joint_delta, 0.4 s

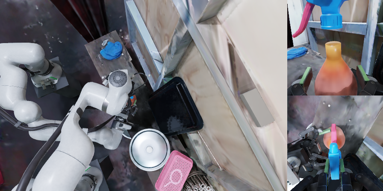R joints 40 9 1 -114 0 123 -78, 442 -20 247, 0 0 -100, 85 52 0, 17. L joints 67 -87 -118 -86 11 103 -116, 443 -18 112, 68 73 -2, 73 -68 -1, 86. Camera 463 -206 1188, 7 15 -99, 91 -41 0

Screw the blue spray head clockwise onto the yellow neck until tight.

R498504500492500512498483 L525492483536513471482496
